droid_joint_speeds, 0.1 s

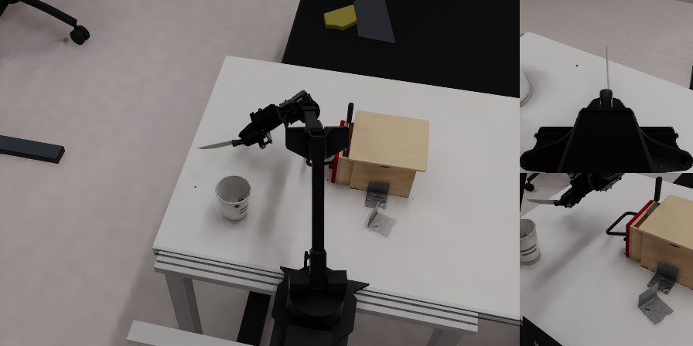R joints 12 42 -10 54 82 -125, 362 213 68, -34 75 -57, 90 43 2, 12. Camera -529 -17 1118, 60 13 -79, 21 -98 -1

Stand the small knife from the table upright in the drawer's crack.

[0.00, 0.00, -0.01, -0.01, 0.02, 0.01, 1.00]
